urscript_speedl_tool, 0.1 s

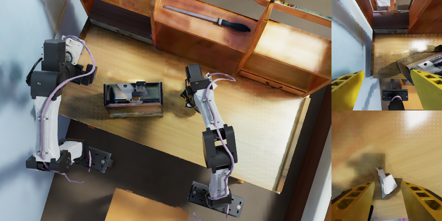R 117 1476 306, -1 100 2, 74 3 -68, 52. L -286 1181 366, 14 87 47, 95 1 -31, 94. Camera 1507, 0 98 18, 100 0 0

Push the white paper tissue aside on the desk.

speedl(in_tool([0.000, 0.000, 0.000, 0.00, 0.00, 0.00]), a=5) # right
rq_move(151) # right
speedl(in_tool([0.000, 0.000, 0.000, 0.00, 0.00, 0.00]), a=5) # left
rq_move(0) # left
